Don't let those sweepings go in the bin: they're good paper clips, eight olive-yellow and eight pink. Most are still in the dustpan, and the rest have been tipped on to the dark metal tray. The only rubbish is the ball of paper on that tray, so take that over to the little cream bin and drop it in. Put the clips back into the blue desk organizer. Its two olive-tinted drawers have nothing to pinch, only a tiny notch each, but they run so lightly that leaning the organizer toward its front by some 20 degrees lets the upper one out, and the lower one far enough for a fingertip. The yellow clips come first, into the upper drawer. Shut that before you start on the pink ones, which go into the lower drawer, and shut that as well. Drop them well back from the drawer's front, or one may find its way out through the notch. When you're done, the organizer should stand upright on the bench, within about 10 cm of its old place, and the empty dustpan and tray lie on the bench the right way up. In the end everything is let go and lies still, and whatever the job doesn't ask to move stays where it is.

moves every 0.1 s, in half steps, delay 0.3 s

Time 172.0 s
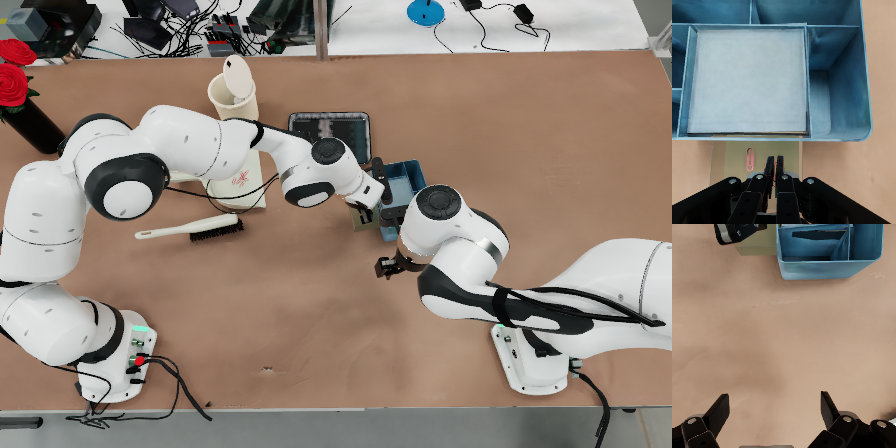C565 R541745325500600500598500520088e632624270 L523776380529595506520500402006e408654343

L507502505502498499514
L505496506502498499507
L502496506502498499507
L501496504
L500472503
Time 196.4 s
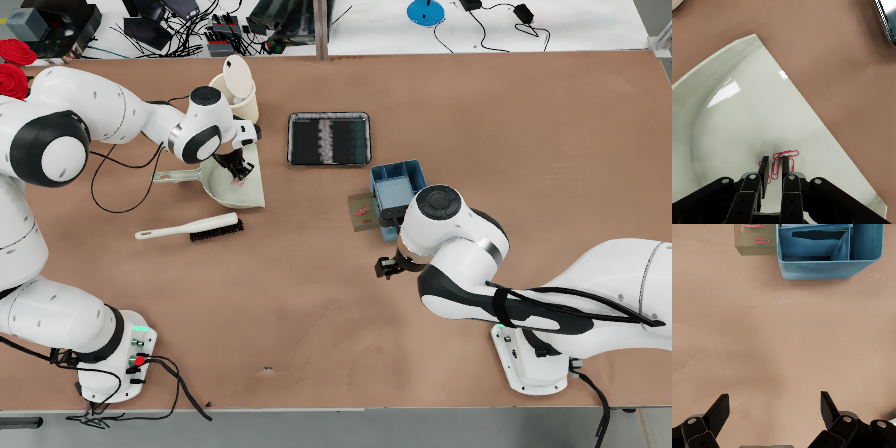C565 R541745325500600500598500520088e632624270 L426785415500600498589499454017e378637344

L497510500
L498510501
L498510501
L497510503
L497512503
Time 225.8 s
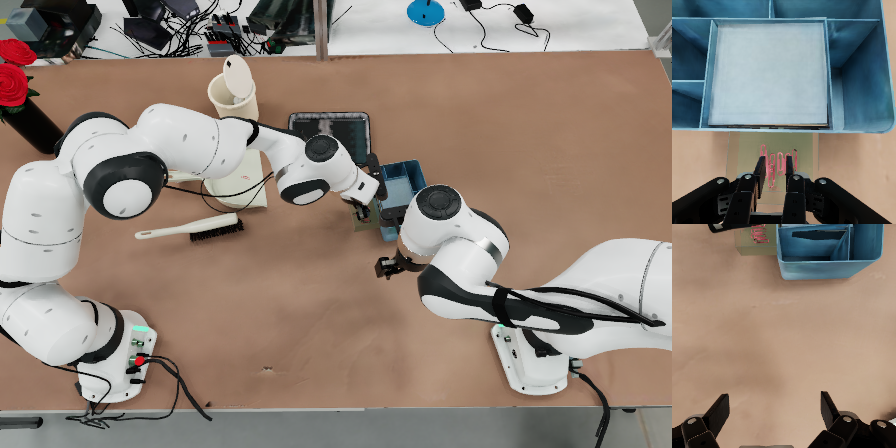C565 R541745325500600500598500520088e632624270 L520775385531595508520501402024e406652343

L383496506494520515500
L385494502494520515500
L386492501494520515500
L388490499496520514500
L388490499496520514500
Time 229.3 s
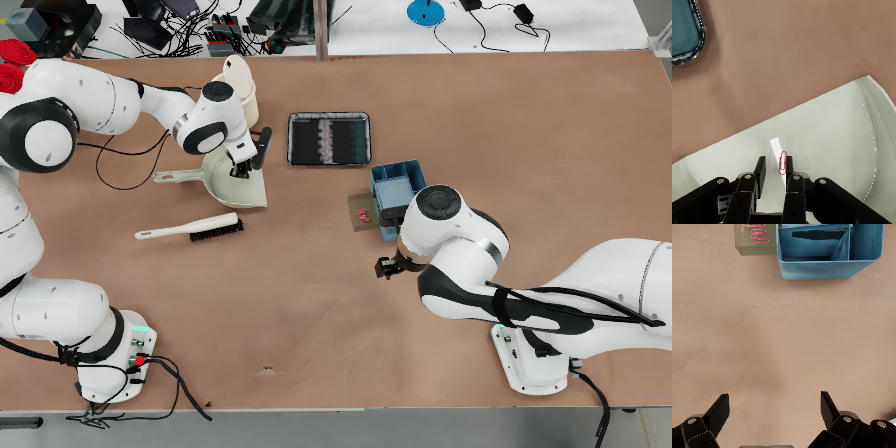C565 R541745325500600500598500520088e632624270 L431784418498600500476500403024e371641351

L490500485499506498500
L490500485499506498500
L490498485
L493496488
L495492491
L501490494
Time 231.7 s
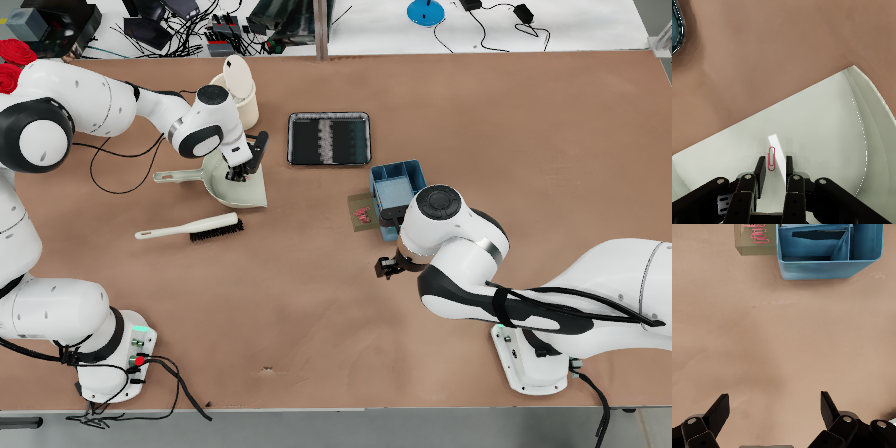C565 R541745325500600500598500520088e632624270 L429785415499600500473499404024e370640350

L502526509
L503524510
L503522510
L503520510
L503518513
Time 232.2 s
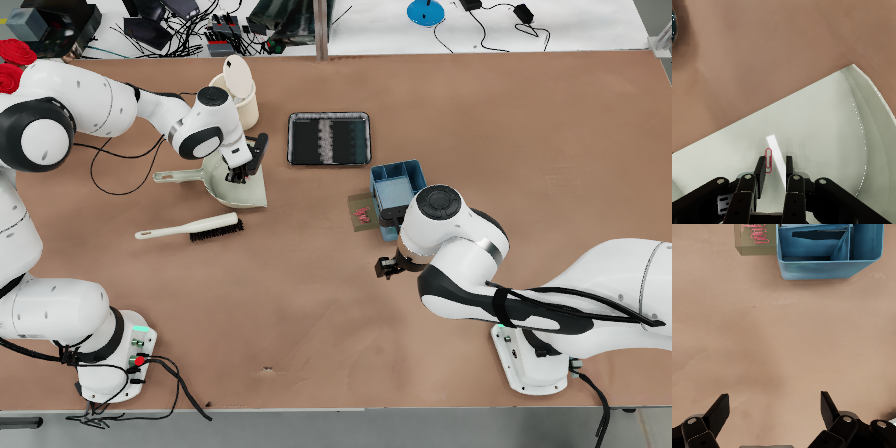C565 R541745325500600500598500520088e632624270 L429786414499600499473498404024e370641350

L503516513503500500476
L503516513503500500476
L503516510501500502480
L502514506500498503490
L504498505
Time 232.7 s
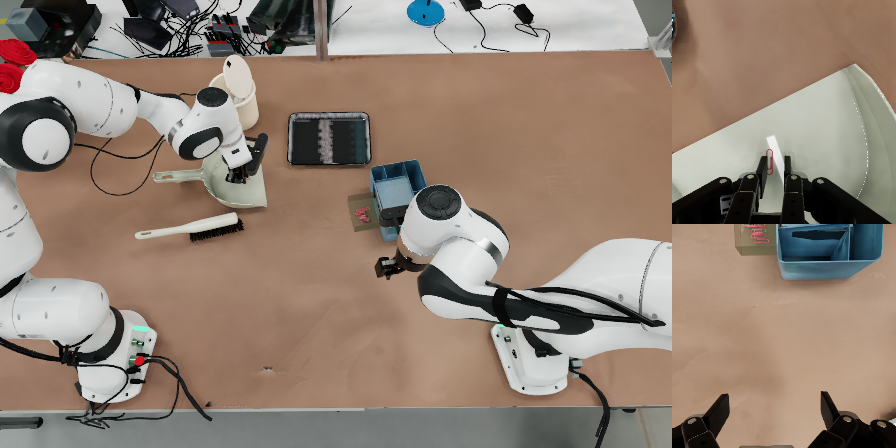C565 R541745325500600500598500520088e632624270 L429787415499600499473499404015e370641351

L504480505
L513462503
L520446499497498500500
L536430491
L549418480497496500500
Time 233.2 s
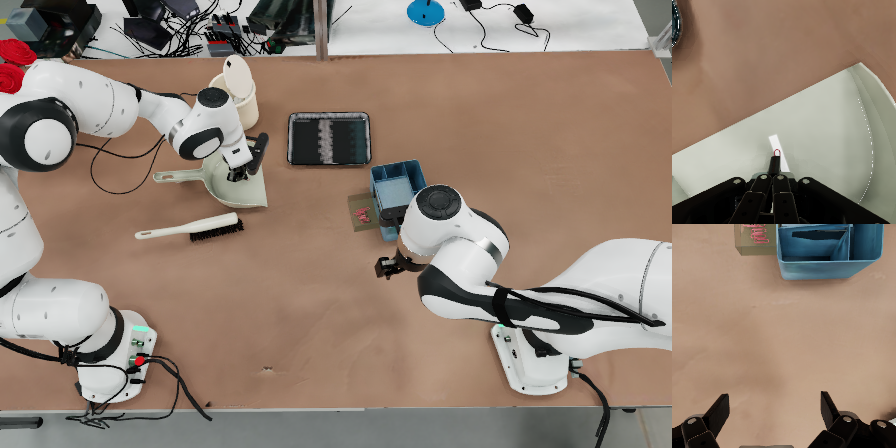C565 R541745325500600500598500520088e632624270 L429787416499600500473500404000e370641351

L558416476497494500500
L564420471497492500500
L570436468496490498500
L576450466496488495500
L577464465495486494500
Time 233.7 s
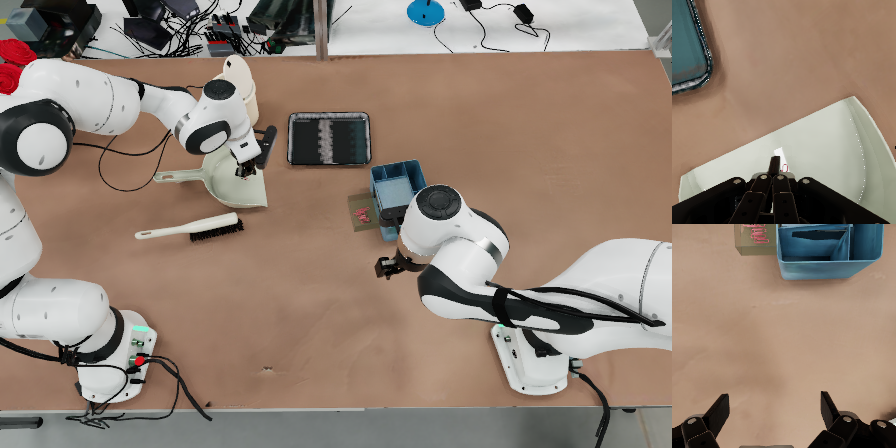C565 R541745325500600500598500520088e632624270 L438778415502600501475501403000e371639348

L578474466495484494500
L583478468496484493500
L588482471495484491500
L595486473497484490500
L597490477495482488500
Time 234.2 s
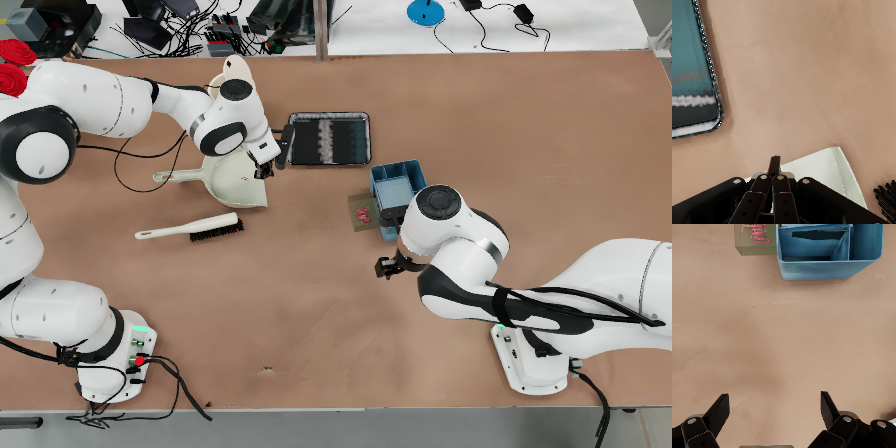C565 R541745325500600500598500520088e632624270 L453773410505600501482502402000e376638346

L597492477497482487500
L599494478497482487500
L597494479497484487500
L598494481497484487500
L597494482497484487500
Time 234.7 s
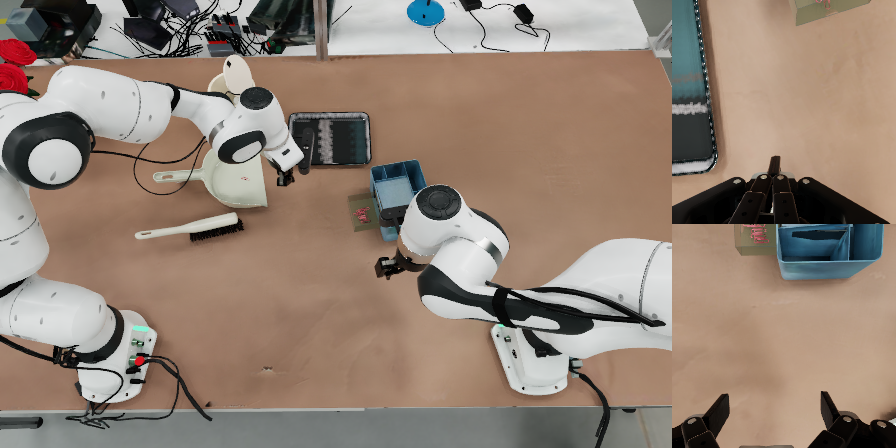C565 R541745325500600500598500520088e632624270 L469772404510599502491503400000e381640346

L597494485497482487500
L595494486498482488500
L595492486498482488500
L597492485498484488500
L597492485498484488500
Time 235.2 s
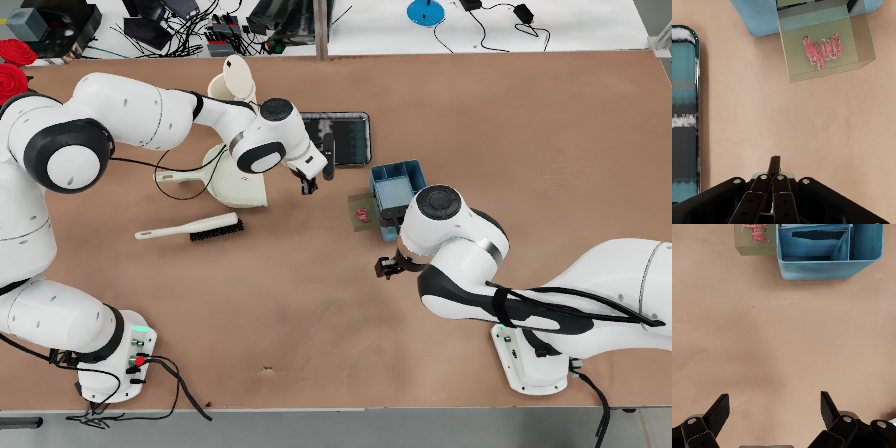C565 R541745325500600500598500520088e632624270 L485773398517599502500502400000e388643347

L598492487498482488500
L595494489498482488500
L571494495498486491500
L564492499498488491500
L557492503499490493500
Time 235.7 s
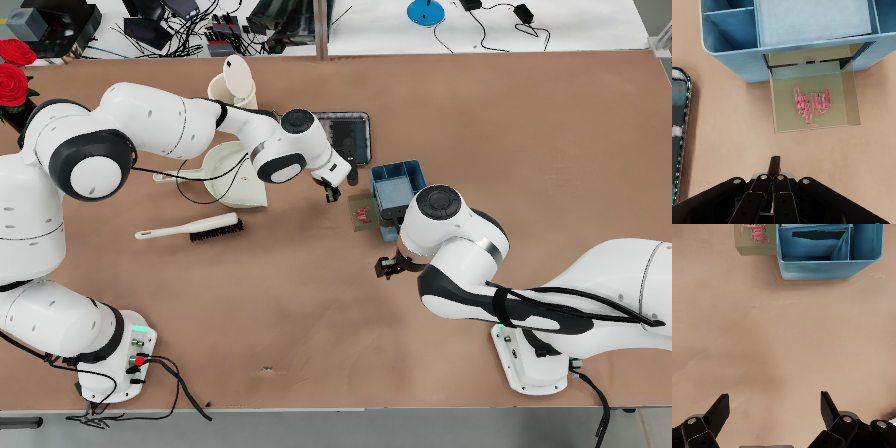C565 R541745325500600500598500520088e632624270 L502773393523597504510502400000e396647346

L552490504499490493500
L548490502499490493500
L544490503498492494500
L537490503499492496500
L534490506499492496500
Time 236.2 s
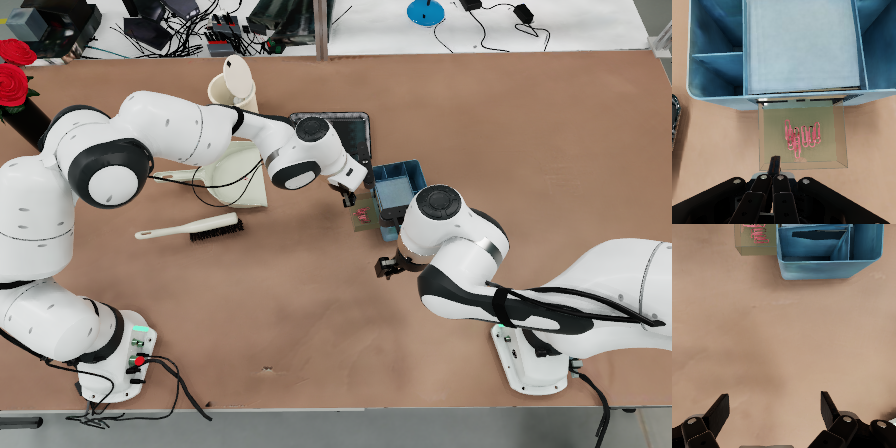C565 R541745325500600500598500520088e632624270 L512773390526596505515501401000e401651346

L531490506499494496500
L529490504499494496500
L529490504499494496500
L525490505499494496500
L519490507499496496500
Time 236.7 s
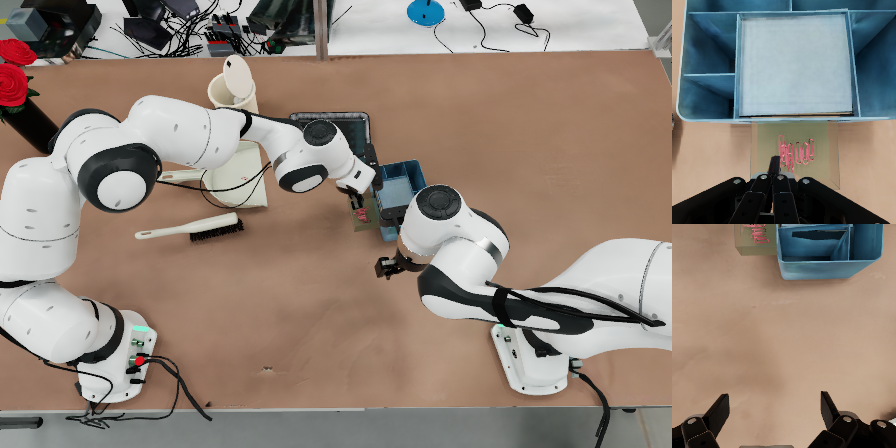C565 R541745325500600500598500520088e632624270 L517773389528596505518500402000e404653345

L513490510
L512488511
L510488510
L510488510
L508490506
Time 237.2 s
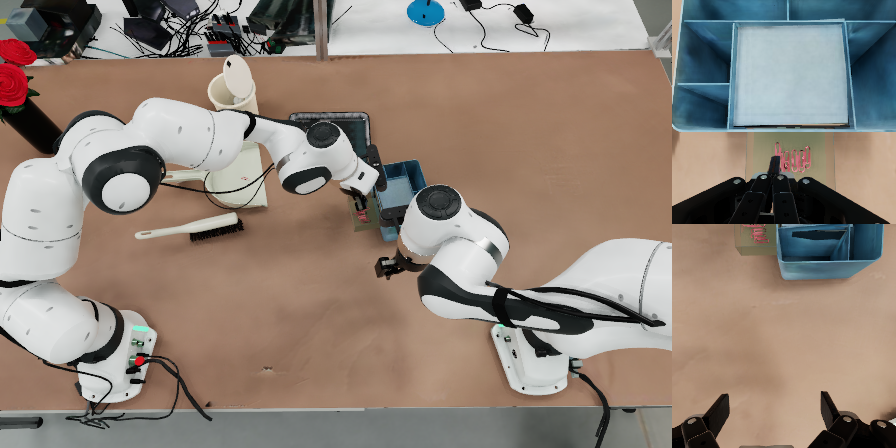C565 R541745325500600500598500520088e632624270 L519774388528596505519500402000e405654345

L505494503
hold
hold
hold
hold
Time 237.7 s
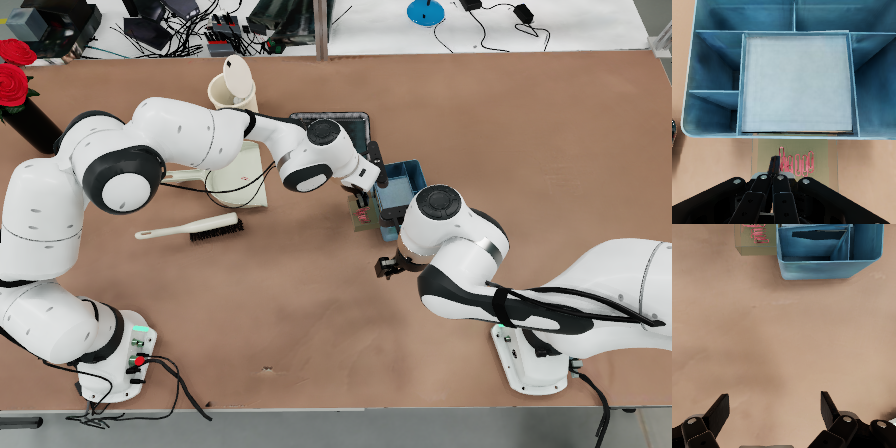C565 R541745325500600500598500520088e632624270 L521772390530595506520500402000e405654345

hold
hold
L475498505500504503524
L452498511501506504524
L424498518501510507520
L402498519500514510511
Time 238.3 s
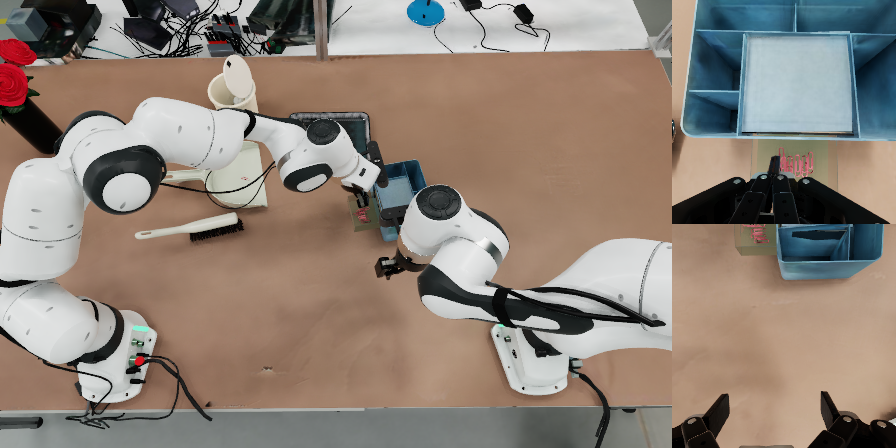C565 R541745325500600500598500520088e632624270 L521772390530595506521499402001e405654345

L386494516499516511500
L380490511499516511500
L377490505499518514500
L376490501500518516500
L378492500498520517500
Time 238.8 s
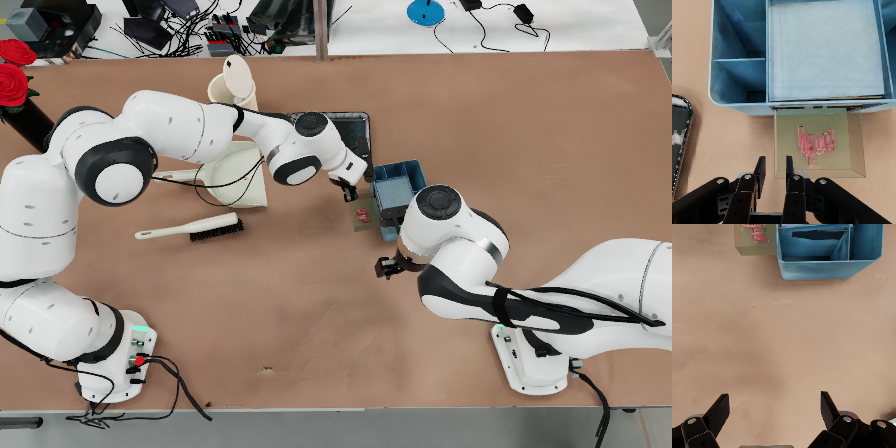C565 R541745325500600500598500520088e632624270 L511774396528596505516501401024e401652348

L379492499498520517500
L379492499498520517500
L378492500500520516500
L378494500500520516500
L378494500500520516500
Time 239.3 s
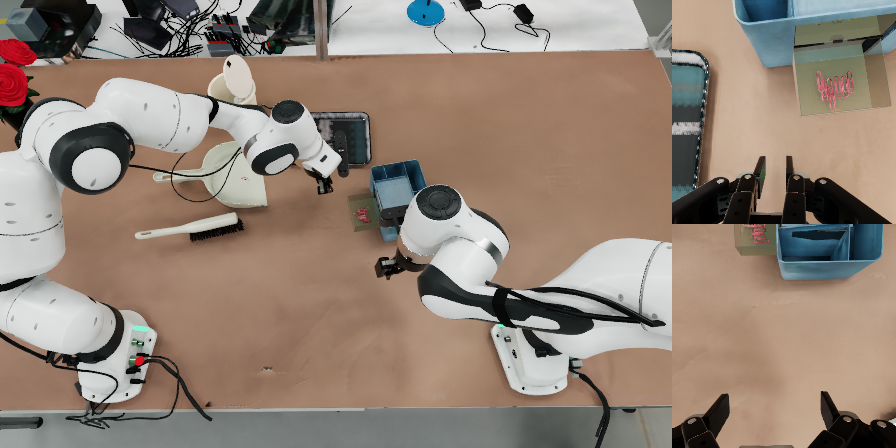C565 R541745325500600500598500520088e632624270 L493775401522598503506501400024e392648349

L379494499498520517500
L381492500500522518500
L381492500501522517500
L382492502501522517500
L379494501501522517500
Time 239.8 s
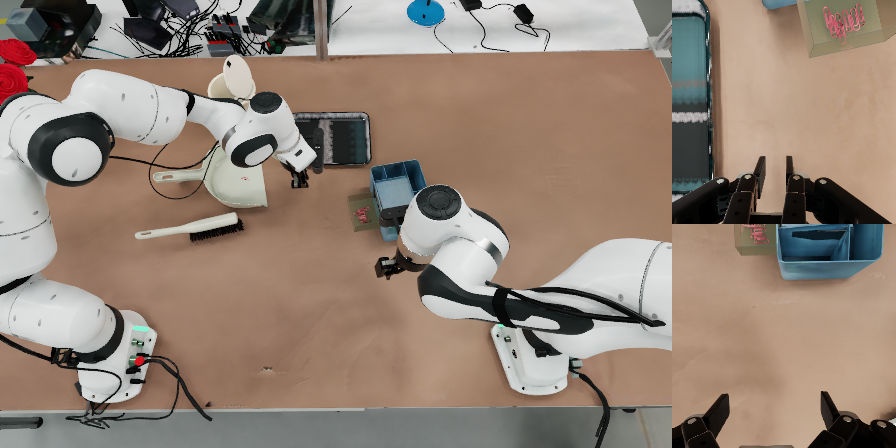C565 R541745325500600500598500520088e632624270 L475777406515599500496501400024e384645350

L378494503501522517500
L379494504501522517500
L379494504501522517500
L383496503502522519500
L391500500502520519500
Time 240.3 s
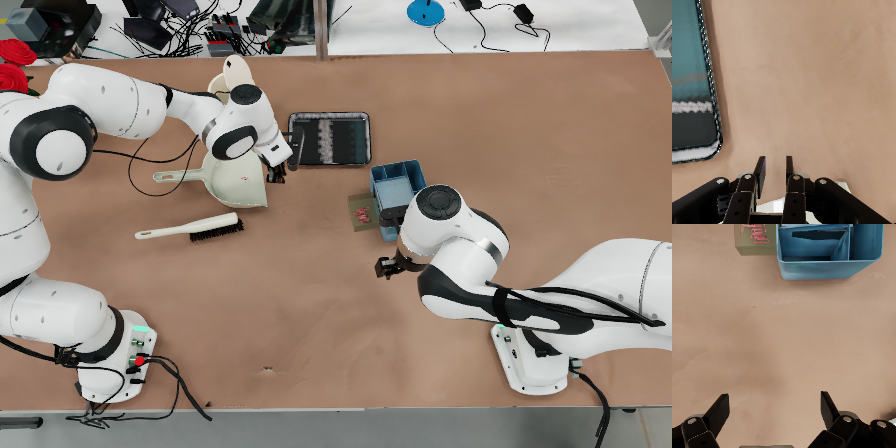C565 R541745325500600500598500520088e632624270 L458778410509600499486500401024e378642350

L410498494501518517500
L421502493501514514500
L430504493502510512500
L434506492502508509500
L444502492502506509500
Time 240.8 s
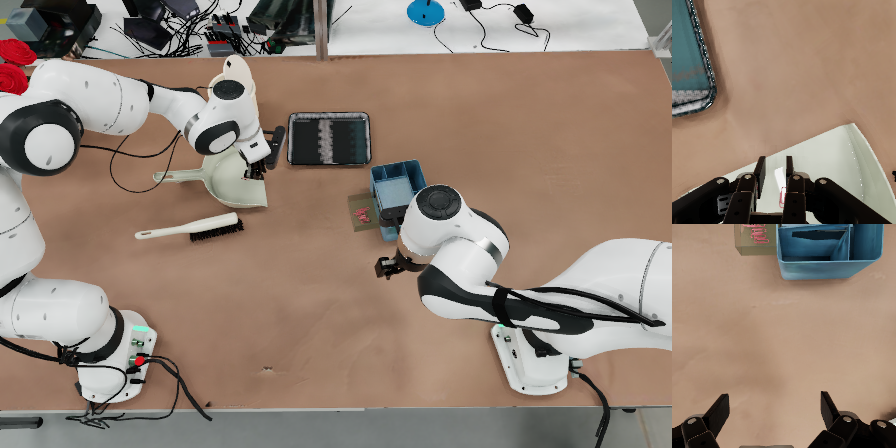C565 R541745325500600500598500520088e632624270 L443780414503600498477499403024e373641350

L452502493502506506500
L458502493502506506500
L461504493504506505500
L461506493504506505500
L464508494504506505500
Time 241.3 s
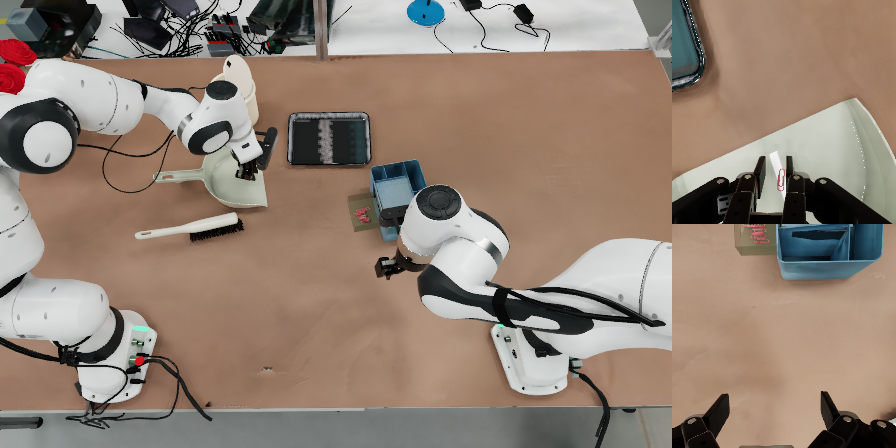C565 R541745325500600500598500520088e632624270 L436783415501600498476498403024e371641350

L464510494503506503500
L471508493503506503500
L475504492504506502500
L481502493504506502500
L482502491504506502500
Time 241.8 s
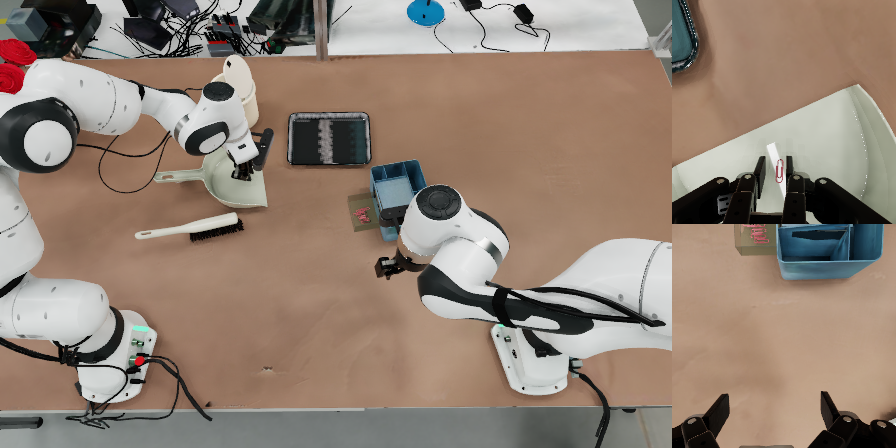C565 R541745325500600500598500520088e632624270 L433784415500600498476498403024e371641351

L482502491503506503500
L481500493503506503500
L484500493
L488496495
L492494496
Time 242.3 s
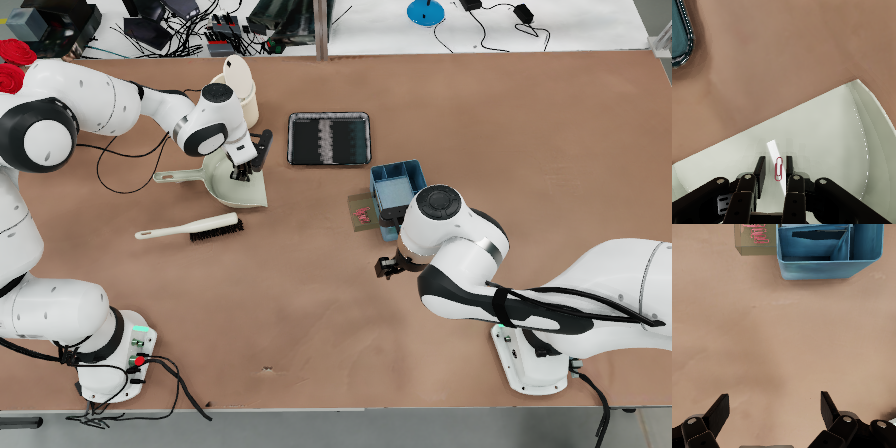C565 R541745325500600500598500520088e632624270 L432785415499600498475498403024e371641351

L496492498
L497492500
L499494498
hold
hold
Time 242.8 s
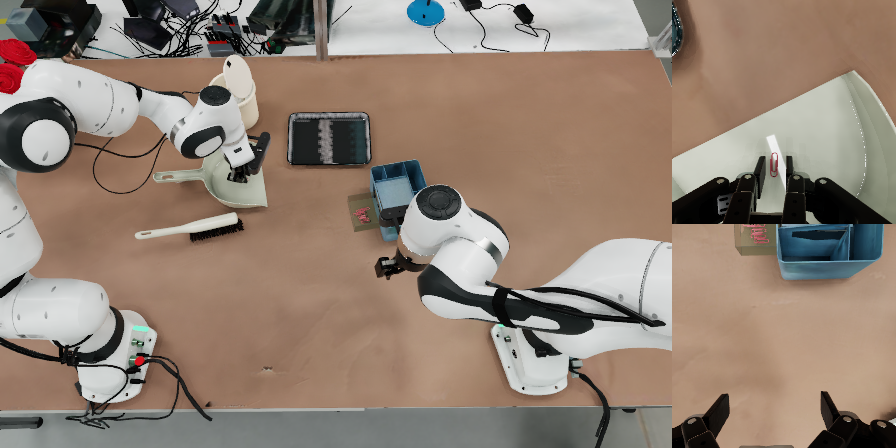C565 R541745325500600500598500520088e632624270 L430785414499600499473499404024e370641350

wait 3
L500506503
L497510505
L497510505
L498510504
L498514504
L500516503
L500518503
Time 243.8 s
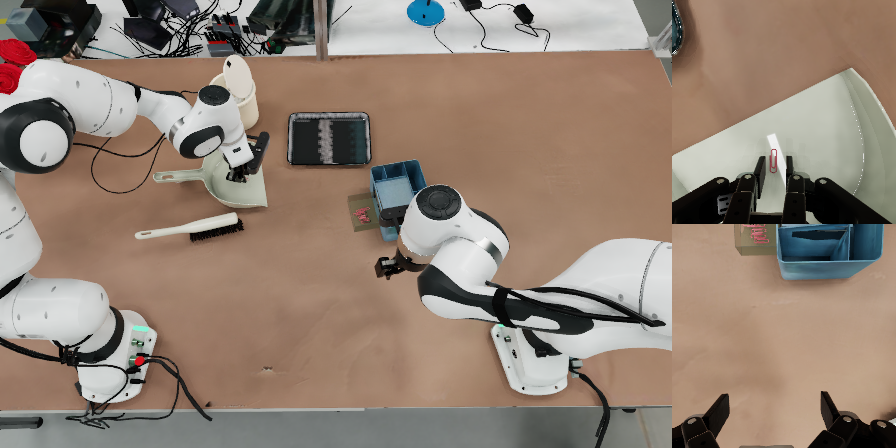C565 R541745325500600500598500520088e632624270 L430784414498600499473499404024e370640350

L503520503
L504522505
L504524505
L505526503
L505526503
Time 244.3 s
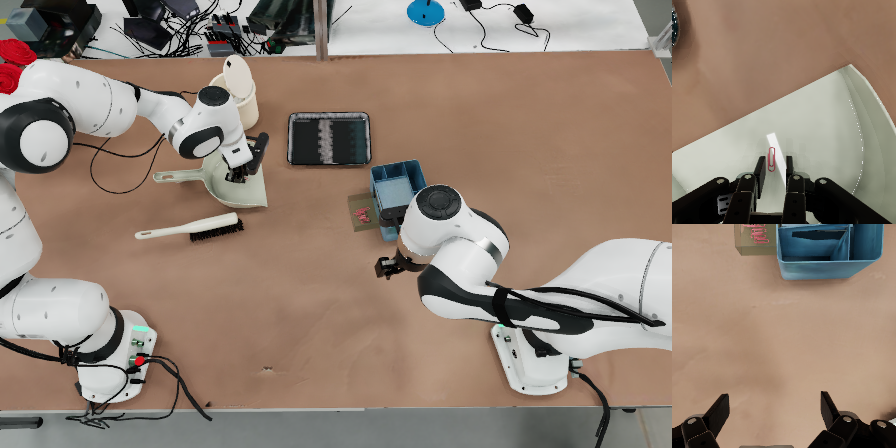C565 R541745325500600500598500520088e632624270 L429785414498600499473499404024e370640350

L505522503
L507518505
L507516505
L507514505
L507514505500498497476
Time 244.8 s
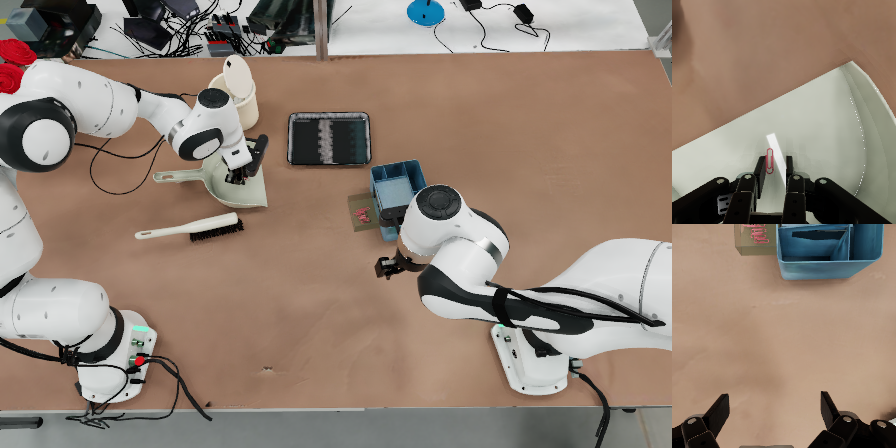C565 R541745325500600500598500520088e632624270 L428787414498600499473498404024e370641351

L507512505500498497476
L507512502499498498479
L504512499497500500490
L503512497498500501493
L503512497498500501493
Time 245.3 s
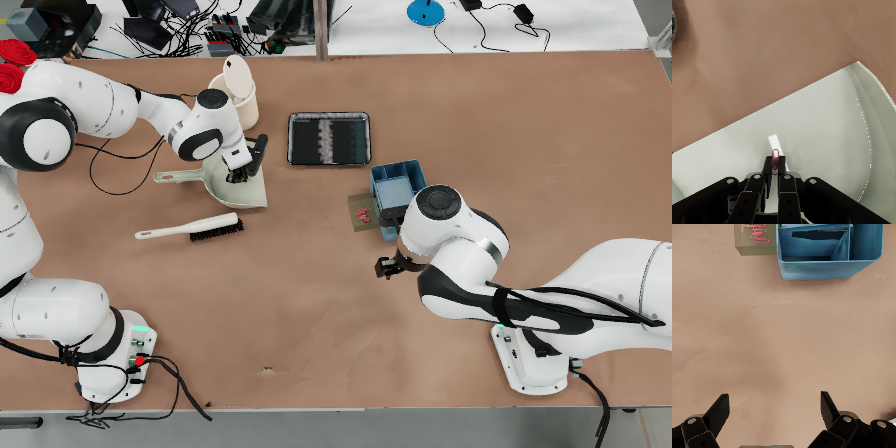C565 R541745325500600500598500520088e632624270 L429787415499600500473500404008e370641351

L503512497498498501493
L503512497
L503512497
L503512497
L503512497
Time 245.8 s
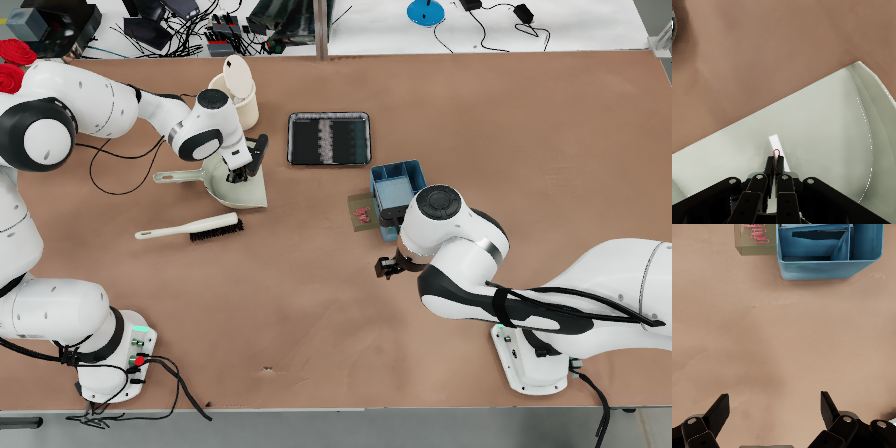C565 R541745325500600500598500520088e632624270 L429787415499600500473500404006e370641351

L503512497
L504494499
L504478499
L512462498
L519444498
L536426491496496498493
L547414485496494498493
L557416478496492498493
L561420476497492500493
L567436471496488498493
L573450469496486495493
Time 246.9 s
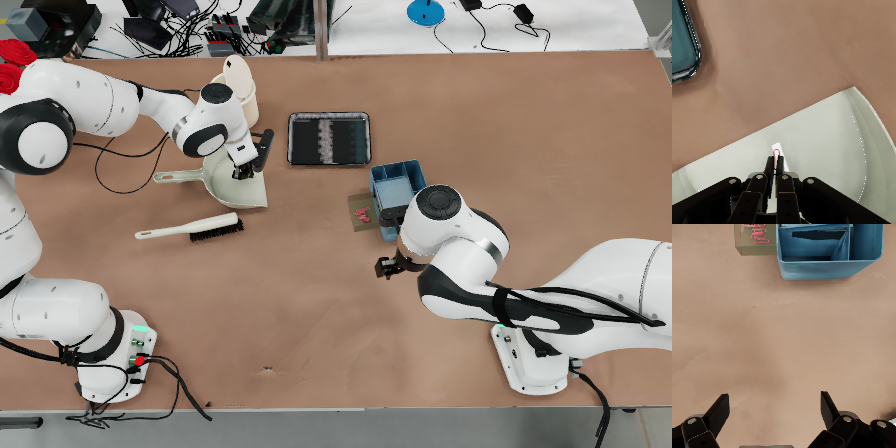C565 R541745325500600500598500520088e632624270 L436781414502600501474501403006e371639349

L577464467496484495493
L580472468495482494493
L584478472495482494493
L588482474495482491493
L592486476497482490493
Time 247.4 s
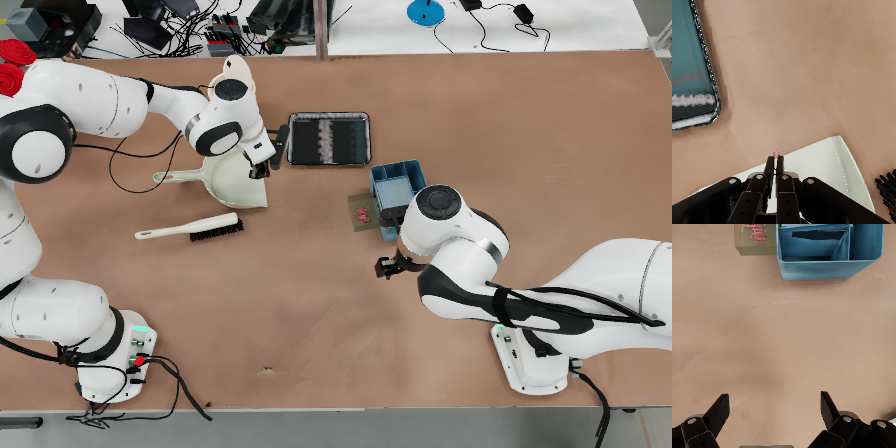C565 R541745325500600500598500520088e632624270 L450773410505600501480502402006e374637345

L596490478495482488493
L599492478495482488493
L600494480495482488493
L600494482497482487493
L598494484497480487493
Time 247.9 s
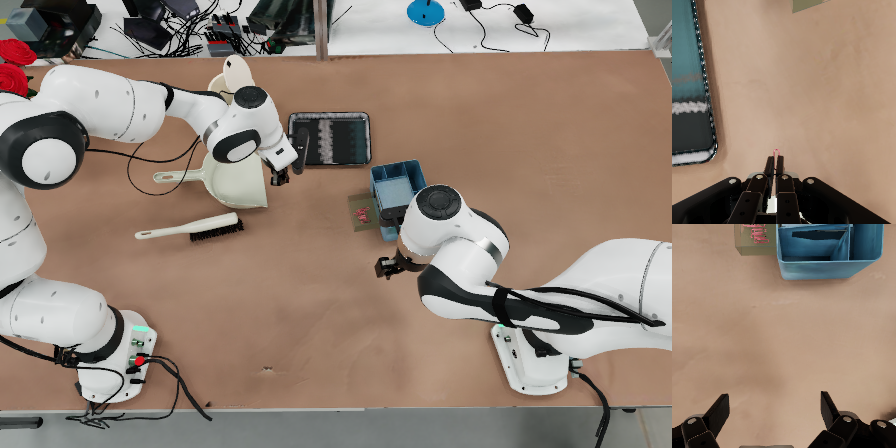C565 R541745325500600500598500520088e632624270 L465772404509600501489503401006e380638345

L597494485497480487493
L596494488497480487493
L596494488497482487493
L596494488498482488493
L596494488498482488493
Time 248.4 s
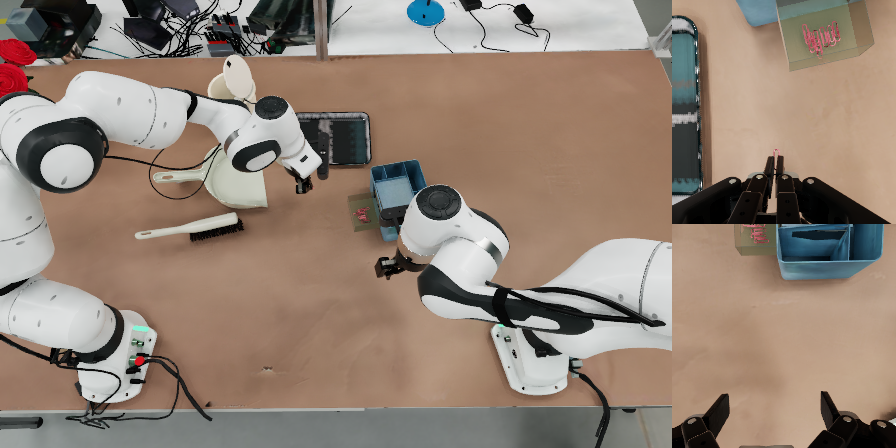C565 R541745325500600500598500520088e632624270 L482772399516599502498502400006e386642346

L598494489498480488493
L598494489498480488493
L595494492497482490493
L570494499498486491493
L562494503498486491493
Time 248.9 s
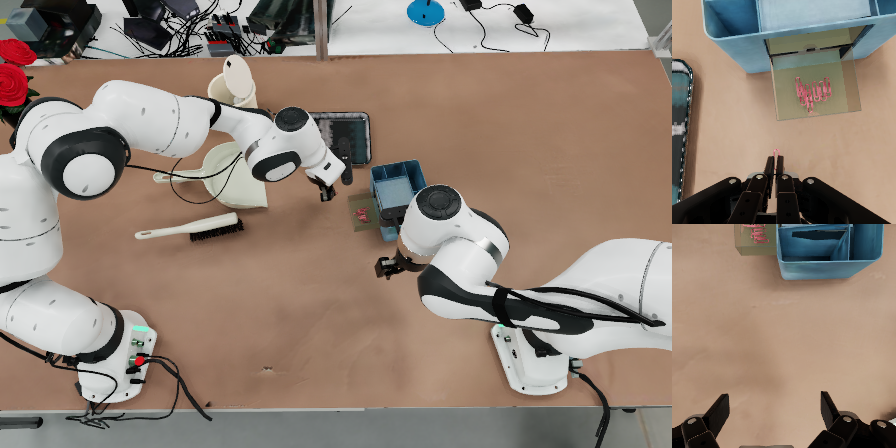C565 R541745325500600500598500520088e632624270 L498772394522597504507502400006e394646346

L556494505499486493493
L554492505499488493493
L551492505499490493493
L545492504498490494493
L538492508499490496493
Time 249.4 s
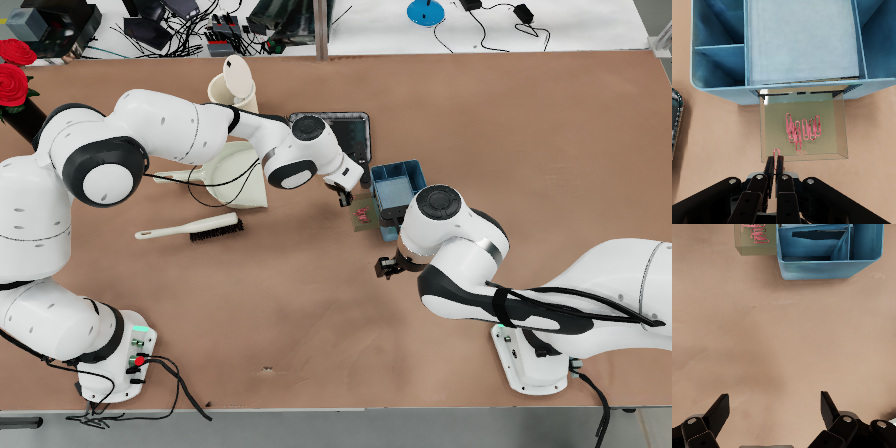C565 R541745325500600500598500520088e632624270 L510773390526596505514501401006e400649345

L533492509499492496493
L530492509499492496493
L530490509499492496493
L529490507499492496493
L525490508499492496493
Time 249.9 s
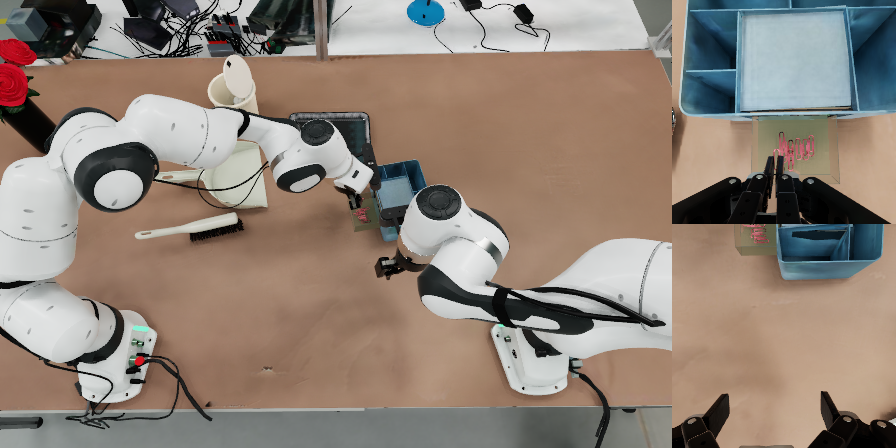C565 R541745325500600500598500520088e632624270 L516773389528596505517500402006e403652345

L519492510499494496493
L515492511500494497493
L510492512
L510490512
L510490512
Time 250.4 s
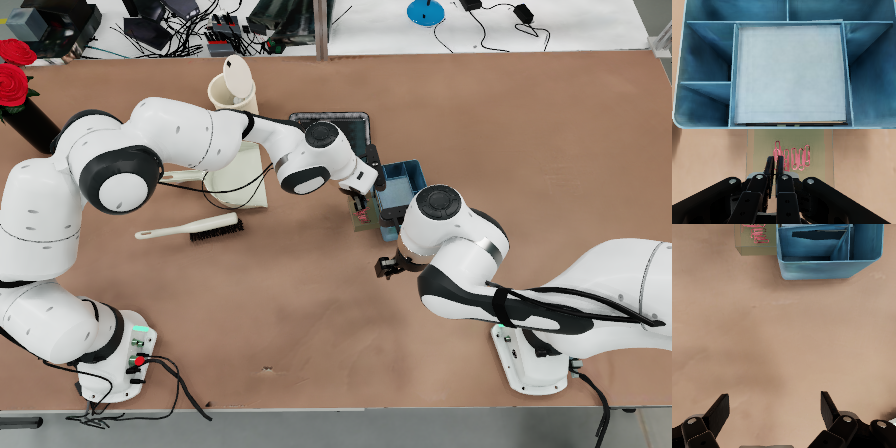C565 R541745325500600500598500520088e632624270 L519773388529596506519500402006e405653344

L509490511
L505496506
hold
hold
hold
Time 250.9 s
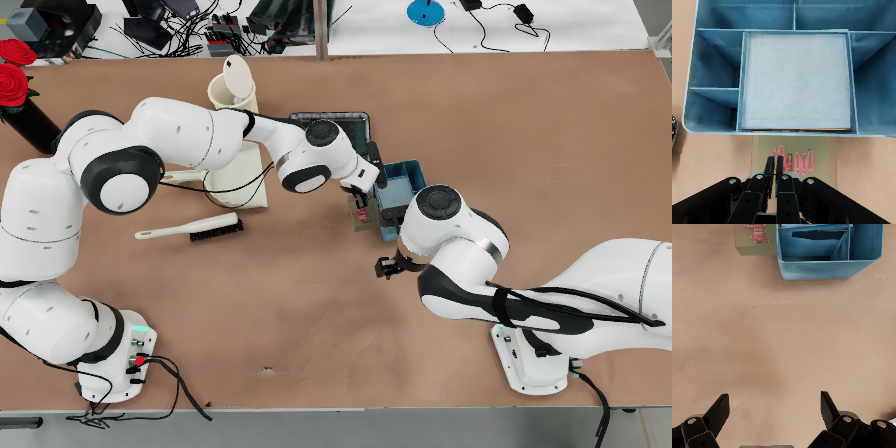C565 R541745325500600500598500520088e632624270 L520772390530595507521500402006e405653344

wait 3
L499516498
L499536498
L500552497
L503562497
L506546501
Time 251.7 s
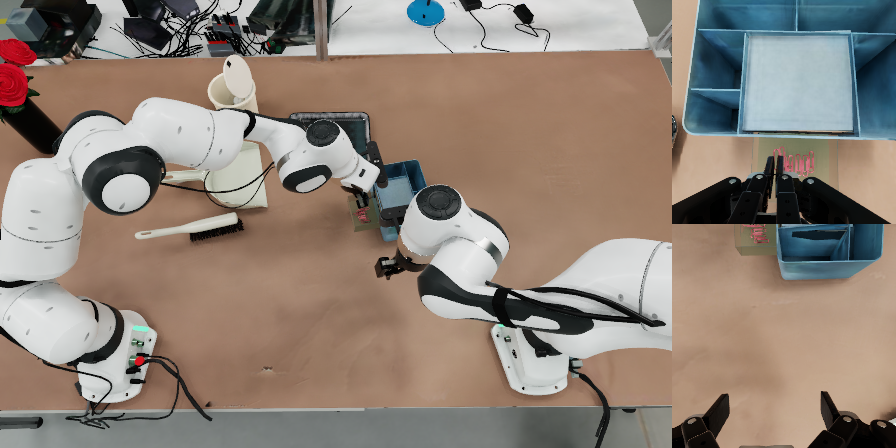C565 R541745325500600500598500520088e632624270 L520773390529595507521500402006e406654345

L507526502
L507508505502502496514
L508496506503502497510
L505494506503502497510
L504496505
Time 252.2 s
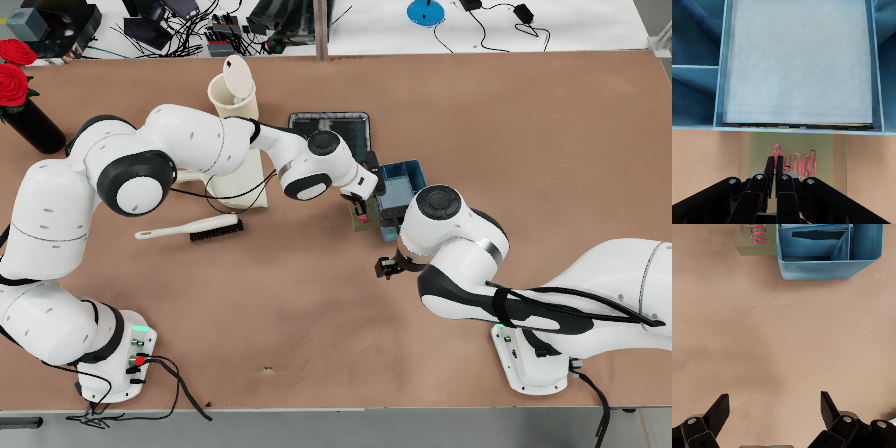C565 R541745325500600500598500520088e632624270 L520782389528596505522499402007e408658346

L501474502
L500450500
L485436491501500494500
L468426483501500492500
L442442470500500487500
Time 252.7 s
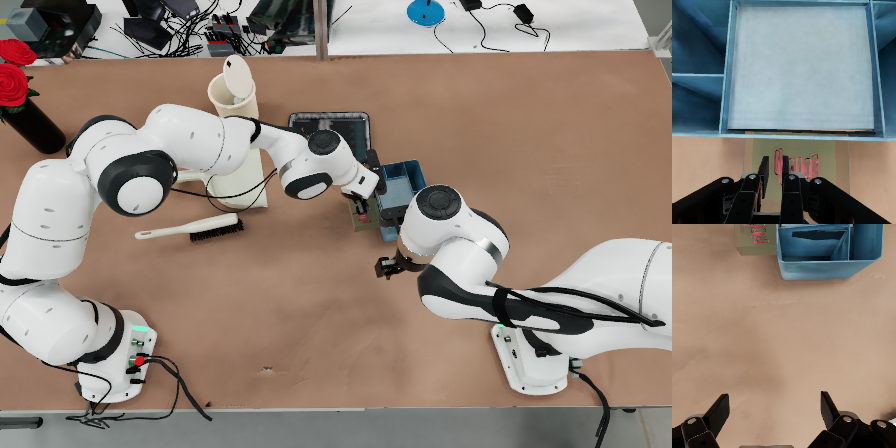C565 R541745325500600500598500520088e632624270 L521780390529595506521500402017e408657346

L419462458500500484500
L405480448502502483500
L399488444502502483500
L400496442502504483500
L403502445504504483500
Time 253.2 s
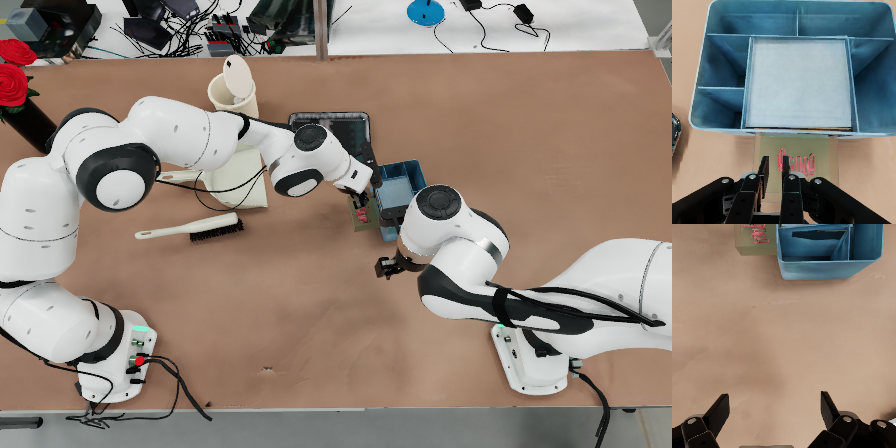C565 R541745325500600500598500520088e632624270 L519772390538592509522500402017e403652345

L418520454504504489500
L433536462502504496500
L456546474
L479550487
L513540494
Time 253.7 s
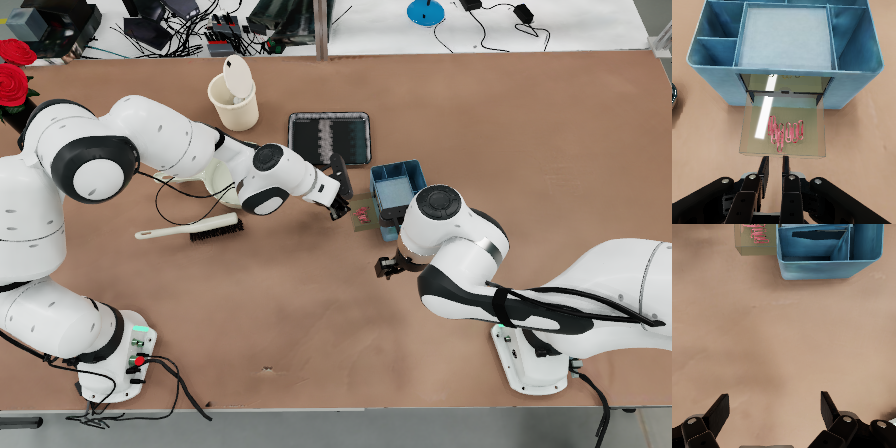C565 R541745325500600500598500520088e632624270 L506775383548587510522498403017e396647346

L538528499
L558514507
L568504514
L569504518
L568508519
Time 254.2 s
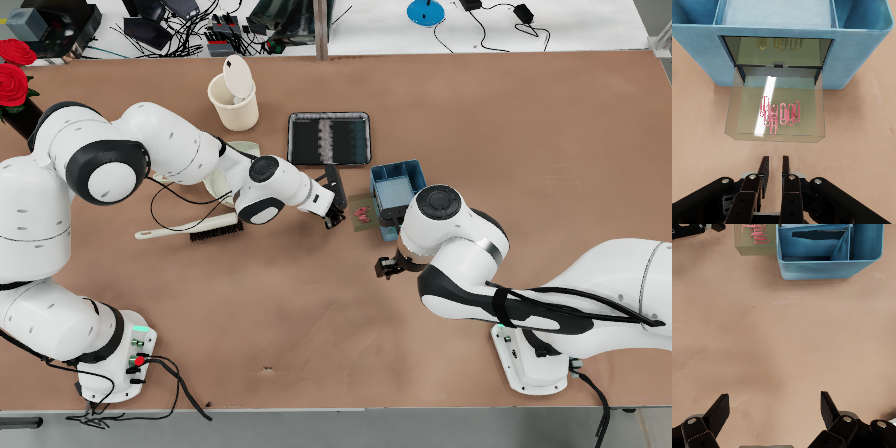C565 R541745325500600500598500520088e632624270 L505782381548587509521499402017e399650346

L561508517
L554510515
L544510513
L535510510
L529508510498496504500
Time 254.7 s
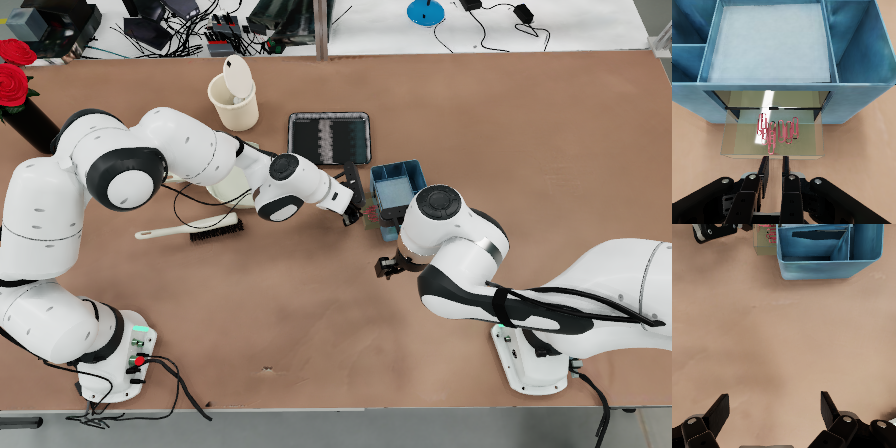C565 R541745325500600500598500520088e632624270 L518781383550586510519500402017e405655347

L526508510498496504500
L523508509498496504500
L522506508497496505500
L518506506497496505500
L516506507495496504500
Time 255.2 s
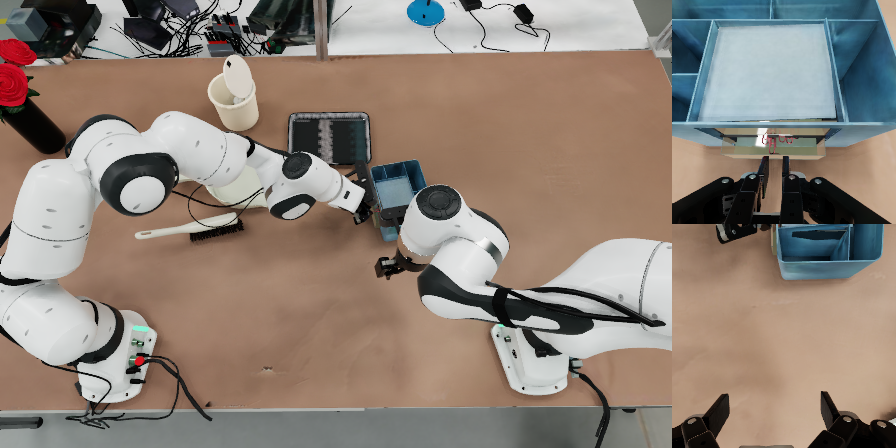C565 R541745325500600500598500520088e632624270 L524782385550586511519501402017e408659347

L515506506495496504500
L515508506495496504500
L510506502495498504500
L506506501
L503504500
